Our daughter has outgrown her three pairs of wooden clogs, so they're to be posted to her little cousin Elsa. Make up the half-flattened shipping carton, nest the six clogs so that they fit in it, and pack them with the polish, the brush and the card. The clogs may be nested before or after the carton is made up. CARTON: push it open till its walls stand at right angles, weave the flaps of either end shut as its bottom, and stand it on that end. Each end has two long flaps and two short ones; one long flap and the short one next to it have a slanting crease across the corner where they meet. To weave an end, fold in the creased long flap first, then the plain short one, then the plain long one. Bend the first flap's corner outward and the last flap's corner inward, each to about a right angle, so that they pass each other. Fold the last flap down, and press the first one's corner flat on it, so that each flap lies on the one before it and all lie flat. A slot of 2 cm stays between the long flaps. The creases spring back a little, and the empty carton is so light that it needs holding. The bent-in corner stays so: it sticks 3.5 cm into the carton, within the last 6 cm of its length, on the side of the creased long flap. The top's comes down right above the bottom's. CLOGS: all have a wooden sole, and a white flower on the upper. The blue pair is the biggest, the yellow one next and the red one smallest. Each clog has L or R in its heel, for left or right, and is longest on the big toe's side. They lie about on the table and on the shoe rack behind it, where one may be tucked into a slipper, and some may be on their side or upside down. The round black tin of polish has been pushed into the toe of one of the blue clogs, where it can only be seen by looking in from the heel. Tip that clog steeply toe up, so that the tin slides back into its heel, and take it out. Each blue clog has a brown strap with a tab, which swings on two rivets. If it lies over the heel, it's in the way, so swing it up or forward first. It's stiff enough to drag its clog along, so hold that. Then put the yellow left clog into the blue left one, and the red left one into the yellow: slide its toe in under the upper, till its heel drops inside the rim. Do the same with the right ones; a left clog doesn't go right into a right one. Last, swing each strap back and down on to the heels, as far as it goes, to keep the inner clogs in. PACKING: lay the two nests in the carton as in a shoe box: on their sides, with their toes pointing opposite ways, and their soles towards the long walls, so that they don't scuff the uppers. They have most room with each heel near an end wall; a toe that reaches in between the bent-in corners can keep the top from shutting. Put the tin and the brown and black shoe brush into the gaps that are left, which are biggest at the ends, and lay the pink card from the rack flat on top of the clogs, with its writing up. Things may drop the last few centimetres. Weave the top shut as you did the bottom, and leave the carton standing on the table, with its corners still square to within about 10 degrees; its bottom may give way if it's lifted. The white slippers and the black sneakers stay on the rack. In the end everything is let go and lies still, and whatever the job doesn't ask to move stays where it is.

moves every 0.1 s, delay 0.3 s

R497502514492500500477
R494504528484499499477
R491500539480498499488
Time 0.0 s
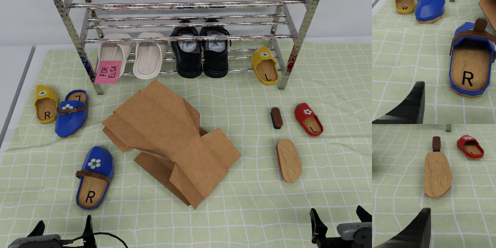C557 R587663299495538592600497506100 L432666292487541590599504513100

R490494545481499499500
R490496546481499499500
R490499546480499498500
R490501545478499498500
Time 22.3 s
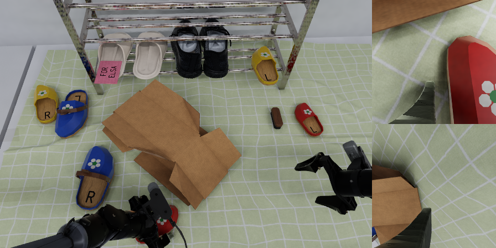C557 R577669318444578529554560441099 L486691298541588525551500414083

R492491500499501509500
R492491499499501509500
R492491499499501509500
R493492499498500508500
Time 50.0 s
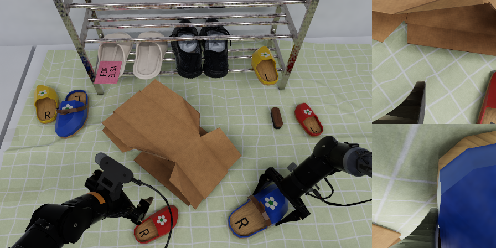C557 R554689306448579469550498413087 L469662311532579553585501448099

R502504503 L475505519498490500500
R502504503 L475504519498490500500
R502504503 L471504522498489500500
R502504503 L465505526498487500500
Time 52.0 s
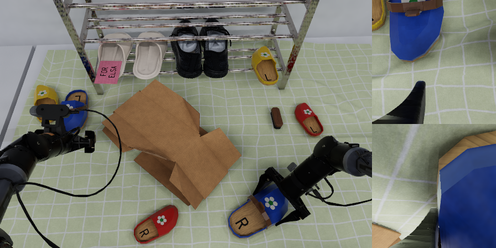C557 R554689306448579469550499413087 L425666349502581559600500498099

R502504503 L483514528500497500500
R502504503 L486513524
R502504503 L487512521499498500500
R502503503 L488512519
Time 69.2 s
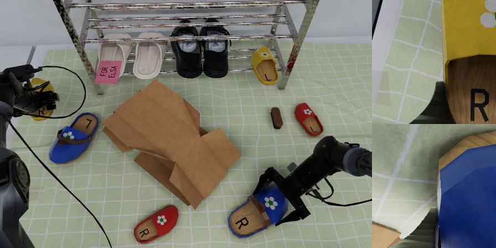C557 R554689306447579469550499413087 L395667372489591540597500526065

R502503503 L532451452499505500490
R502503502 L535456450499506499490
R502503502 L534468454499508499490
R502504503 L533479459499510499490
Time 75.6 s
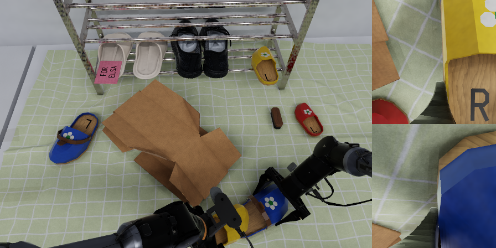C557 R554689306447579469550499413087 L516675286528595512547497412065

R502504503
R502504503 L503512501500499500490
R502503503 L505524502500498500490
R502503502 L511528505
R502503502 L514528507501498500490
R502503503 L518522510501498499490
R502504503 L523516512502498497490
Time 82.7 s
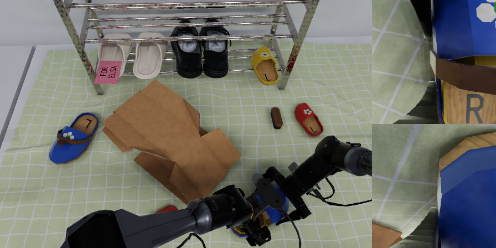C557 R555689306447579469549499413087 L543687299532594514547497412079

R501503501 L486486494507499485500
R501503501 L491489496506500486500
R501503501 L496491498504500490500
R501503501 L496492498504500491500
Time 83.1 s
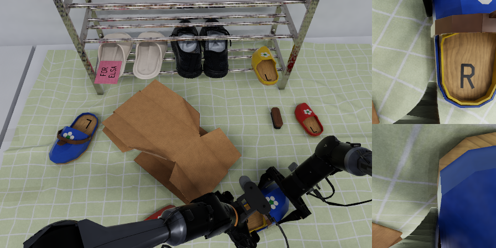C557 R555689306447579469549499413087 L535680296543588520548497412079

R501503501 L494492499505500491500
R501503501 L493492498505500491500
R501503501 L493491498505500490500
R501503501 L495492498504500492500
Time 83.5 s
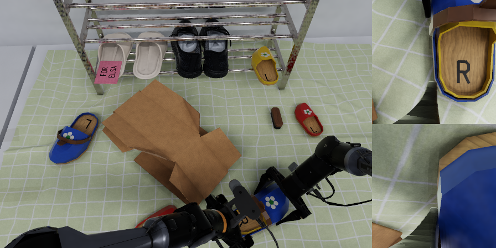C557 R555689306447579469549499413087 L534679295551583523548495412079

R501503501 L496493499503500495500
R501503501 L498495500502500497500
R501503501 L498495500
R501503501 L499496500
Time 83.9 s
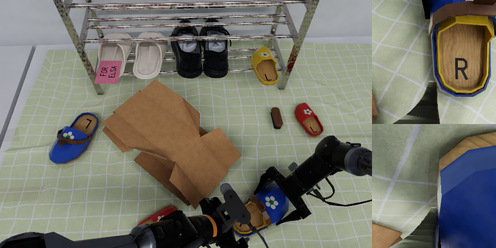C557 R555689306447579469549499413087 L532678294557578526548494412079

R501503501 L498496500
R501503501 L499497500
R501503501
R501503501
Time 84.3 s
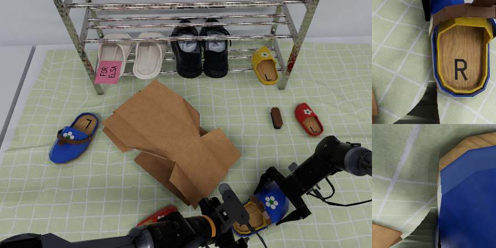C557 R555689306447579469549499413087 L532677294558577527548494412079

R501503501
R501503501
R501503501 L486500495501501501496
R501503501 L471500490501501503500
R501503501 L461501487501502504500
R501503501 L468501491500501503500
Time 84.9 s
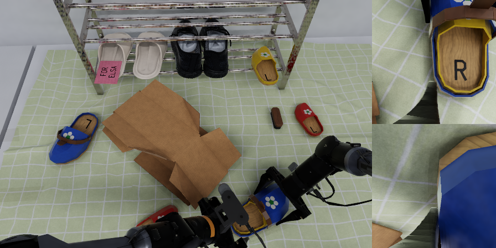C557 R555689306447579469549499413087 L532676293558577527548495412078

R501503501 L467502492500501504500
R501503501 L462502493499501504500
R501503501 L456502492499501505500
R501503501 L465503493499501504500
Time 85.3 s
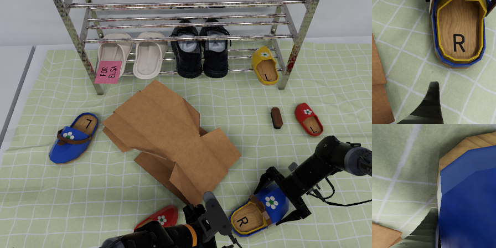C557 R555689306447579469549499413087 L522675289558577527545497411076

R501503501 L465503496498499504500
R501503501 L461502499498498504500
R501503501 L455502499498498505500
R501503501 L464503498498499505500
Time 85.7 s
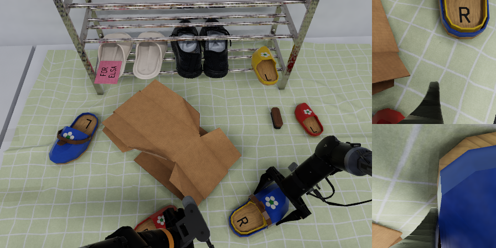C557 R555689306447579469549499413087 L510675286556579527544499410076

R501503501 L464503500497499505500
R501503501 L461502503497498505500
R501503501 L458502504496498504500
R501503501 L466503501496499504500
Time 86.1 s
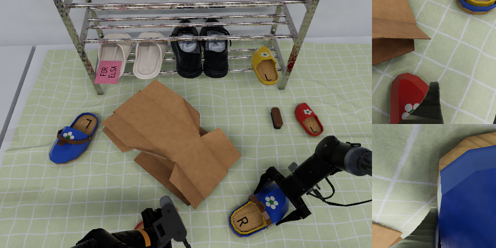C557 R555689306447579469549499413087 L498674286552581528547500411076

R501503501 L471503499496500503500
R501503501 L475502499497499503500
R501503501 L476502499497499503500
R501503501 L480502499497500502500
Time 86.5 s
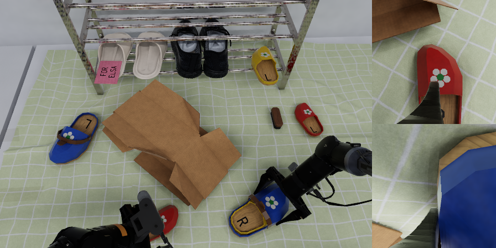C557 R555689306447579469549499413087 L486674289549583528549500413076

R501503501 L484502498497500502500
R501503501 L487502497497500501500
R501503501 L489502497496500501500
R501503501 L490502497496500501500
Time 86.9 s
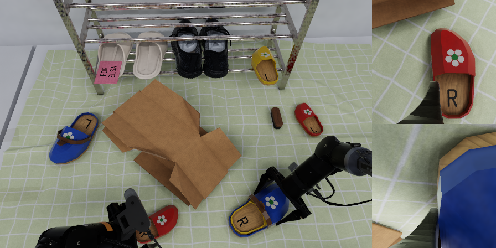C557 R555689306447579469549499413087 L479674289546584528550501414076

R501503501 L491501497497500501500
R501503501 L492500498
R501503501 L494500498
R501503501 L496501498
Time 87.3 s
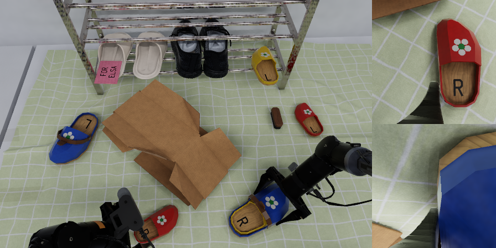C557 R555689306447579469549499413087 L475674290545585528551501414076

R501503501 L499501497
R501503501 L500501497
R501503501 L500501497497500499500
R501503501 L500501496497500499500
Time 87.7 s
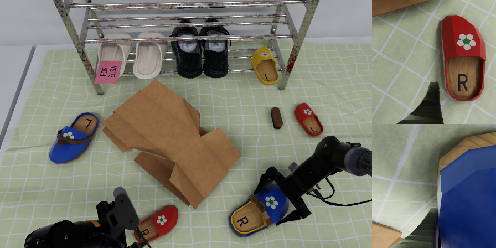C557 R555689306447579469549499413087 L473674290545585528551502414076

R501503501 L500501497
R501503501 L500501498
R501503501
R501503501
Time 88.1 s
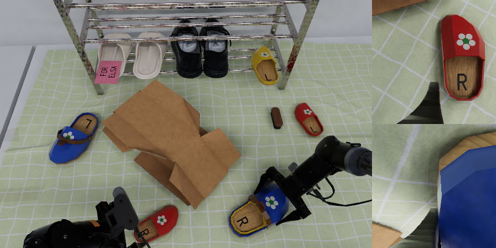C557 R555689306447579469549499413087 L473674290545585527551500414076

R501503501
R501503501 L503513502499500501500
R501503501 L505523503499499502500
R501503501 L504524504
R501503501 L504523505
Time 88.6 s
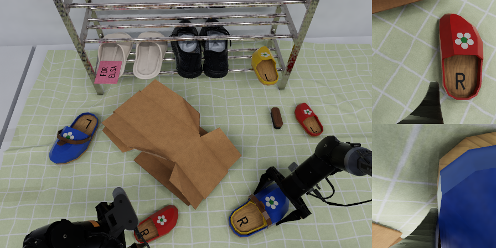C557 R555689306447579469549499413087 L473674289545585527551499414076

R501503501 L504521505500500501500
R501503501 L505519504
R501503501 L504516503500500502500
R501503501 L502512502
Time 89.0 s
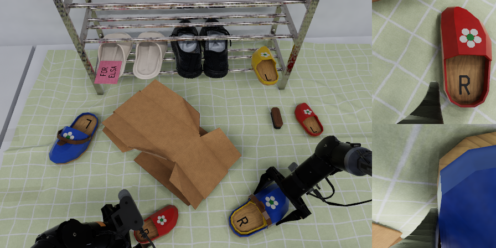C557 R555689306447579469549499413087 L474681290545586526552499415076

R501503501 L502510502
R501503501 L502510501
R501503501 L503510501
R501503501 L503510501
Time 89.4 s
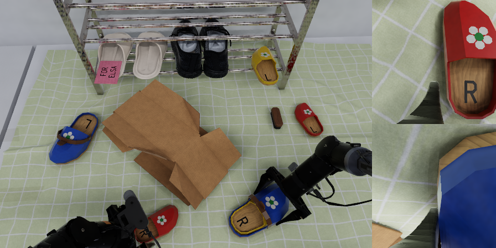C557 R555689306447579469549499413087 L476686291544586525553498415076

R501503501 L503510501
R501503501 L502508500
R501503501 L500505500
R501503501 L499504499
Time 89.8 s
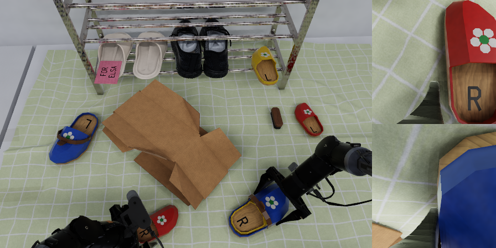C557 R555689306447579469549499413087 L477688292544586525553498415076

R501503501 L499503498
R501503501 L499503498500500501460
R501503501 L499503498500500501460
R501503501 L499503498500500501460
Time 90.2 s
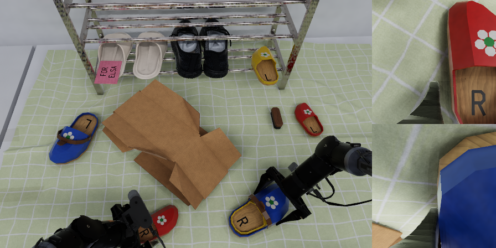C557 R555689306447579469549499413087 L477689293543586526553499415076

R501503501 L499502499500500501460
R501503501 L499502499500501501460
R501503501 L499502498499501501460
R501503501 L500502498
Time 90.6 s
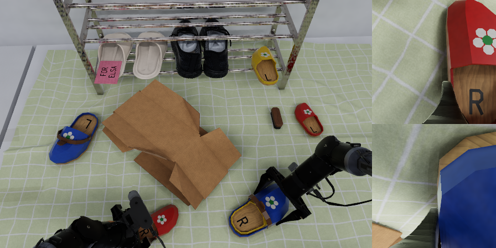C557 R555689306447579469549499413087 L477689293543586526553499415054

R501503501 L500502498
R501503501 L499501499
R501503501
R501503501
R501503501
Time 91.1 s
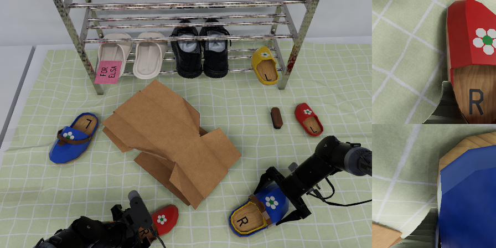C557 R555689306447579469549499413087 L477689293543586526553499415054

R501503501
R501503501
R501503501 L501485498
R501503501 L502468497
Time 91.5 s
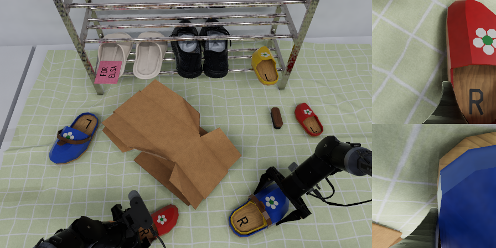C557 R555689306447579469549499413087 L477689293543586526553499415054

R501503501 L510455487498503501490
R501503501 L519445481497506500490
R501503501 L532447478495505500490
R501503501 L541451478495505501490
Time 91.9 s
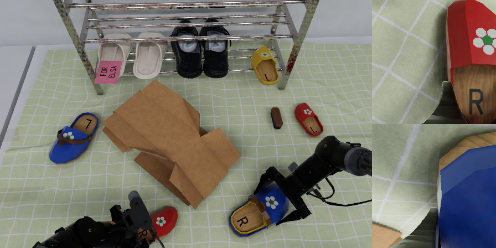C557 R555689306447579469549499413087 L477686291541588523551499414054

R501503501 L547465489497501500490
R501503501 L548477499498498498490
R501503501 L547486504499497498490
R501503501 L548492508499496497490
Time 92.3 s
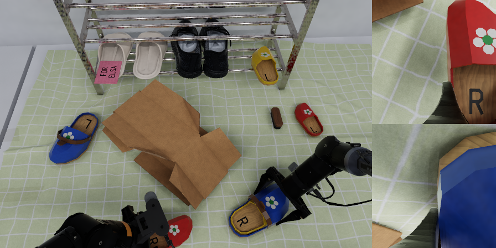C557 R555689306447579469549499413087 L489670283540591514541496409054

R501503501 L550492511501496496490
R501503501 L548493512501495495490
R501503501 L536492510502496495490
R501503501 L531491509502497495490
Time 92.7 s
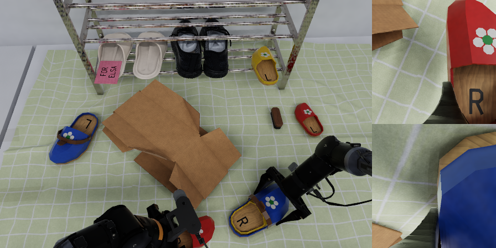C557 R555689306447579469549499413087 L502671284536592512543495410054

R501503501 L529491508501497495490
R501503501 L528490508501497495490
R501503501 L526490507501497495490
R501503501 L523489506501498495490
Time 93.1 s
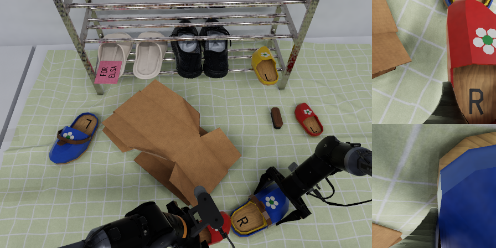C557 R555689306447579469549499413087 L510672286536593513545495411054

R501503501 L520489505501498495490
R501503501 L518489505501498495490
R501503501 L518489505501498495490
R501503501 L518488505501498495490
